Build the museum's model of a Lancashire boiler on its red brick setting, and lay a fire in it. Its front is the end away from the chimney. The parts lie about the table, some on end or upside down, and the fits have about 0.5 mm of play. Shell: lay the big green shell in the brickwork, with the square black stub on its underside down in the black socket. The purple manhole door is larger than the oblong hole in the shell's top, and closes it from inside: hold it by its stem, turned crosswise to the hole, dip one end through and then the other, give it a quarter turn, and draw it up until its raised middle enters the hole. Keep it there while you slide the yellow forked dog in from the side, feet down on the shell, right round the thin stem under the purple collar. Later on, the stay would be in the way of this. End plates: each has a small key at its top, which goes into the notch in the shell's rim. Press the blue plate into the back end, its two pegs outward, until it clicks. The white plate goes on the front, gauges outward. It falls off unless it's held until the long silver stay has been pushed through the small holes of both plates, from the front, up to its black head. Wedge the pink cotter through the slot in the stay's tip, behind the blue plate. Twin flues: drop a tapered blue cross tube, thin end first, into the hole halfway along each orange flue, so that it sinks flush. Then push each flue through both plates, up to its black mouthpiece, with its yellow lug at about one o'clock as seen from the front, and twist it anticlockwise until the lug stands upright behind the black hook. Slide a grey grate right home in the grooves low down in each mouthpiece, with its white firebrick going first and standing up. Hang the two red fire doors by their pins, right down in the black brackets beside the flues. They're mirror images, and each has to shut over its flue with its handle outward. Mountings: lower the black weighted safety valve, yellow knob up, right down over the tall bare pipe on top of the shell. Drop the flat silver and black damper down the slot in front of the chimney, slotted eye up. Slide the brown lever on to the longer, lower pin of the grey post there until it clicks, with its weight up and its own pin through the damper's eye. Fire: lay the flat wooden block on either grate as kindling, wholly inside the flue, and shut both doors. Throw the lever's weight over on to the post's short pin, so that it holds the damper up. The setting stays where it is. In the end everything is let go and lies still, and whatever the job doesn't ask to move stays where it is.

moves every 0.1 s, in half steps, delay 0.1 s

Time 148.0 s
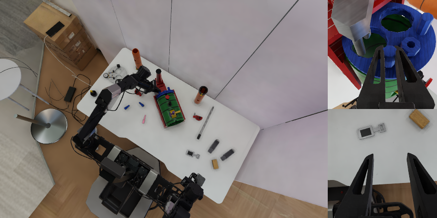C575 R544767227540573555581500441037 L493801357575565488566428523014

L497510500
L498508501
L498506501
L498508501
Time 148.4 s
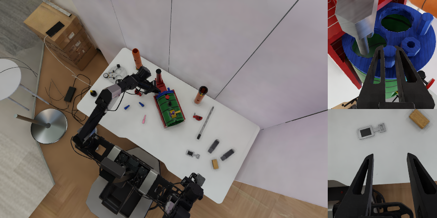C575 R544767227540573555581500441037 L493801356575565487566429524014

L498508501
L498506501
hold
L500502497
L502504493
L504502489
L505500486
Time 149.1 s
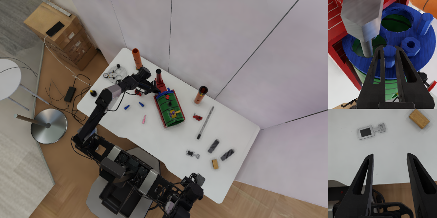C575 R544767227540573555581500441037 L493803356574566488567430524014

L503496488
L505494486
L504496489
L504496492
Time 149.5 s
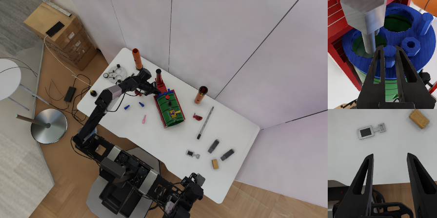C575 R544767227540573555581500441037 L494803355574566488567430524014

L502496493
L502496493
L502498493
L502496493
L502496493
L504498495
L504496495
L502496496
L502498496
L503498498
hold
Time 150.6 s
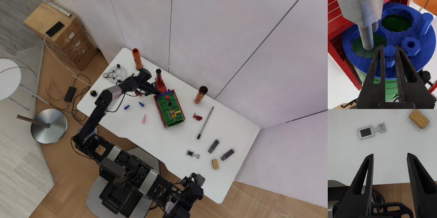C575 R544767227540573555581500441037 L494802354574566488567430524014

hold
hold
L496502505
L496502505
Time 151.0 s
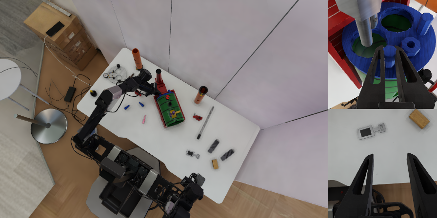C575 R544767227540573555581500441037 L494802353574566487567430524014

L500500503499500498490
L502498499
L501500494498500497490
L502498493
L504498489496502498490
L505498486494504499490
